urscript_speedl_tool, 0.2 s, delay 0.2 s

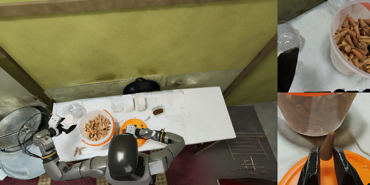R -100 1028 313, -85 49 19, 18 -7 98, 16. L -396 847 313, 41 59 69, 88 -5 -48, 82. Camera 1114, 0 86 52, 100 0 0

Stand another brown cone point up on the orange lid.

speedl(in_tool([-0.015, -0.010, 0.050, 0.00, 0.01, 0.00]), a=5) # right
rq_move(216) # right
speedl(in_tool([0.000, 0.000, 0.000, 0.00, 0.00, 0.00]), a=5) # left
rq_move(0) # left
